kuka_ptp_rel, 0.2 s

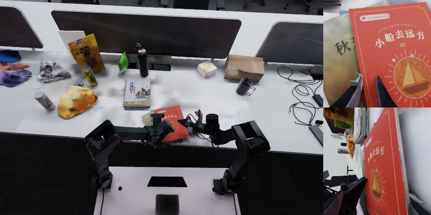R joints 16 100 28 39 -44 52, 312 -84 58, 38 84 -39, 5 -44 -89, 87. L joints -55 101 51 -8 -30 -48, 295 43 36, 66 -8 -75, 2 -99 12, 22. Camera -166 26 978, 54 1 -84, 3 -100 1

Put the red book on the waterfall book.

R: PTP_REL {A1 -1.63, A2 2.59, A3 -1.19, A4 8.75, A5 -4.02, A6 6.16}
R: GRIP(87.5)
L: PTP_REL {A1 -0.04, A2 0.08, A3 0.10, A4 -0.05, A5 0.00, A6 -0.14}
L: GRIP(21.7)
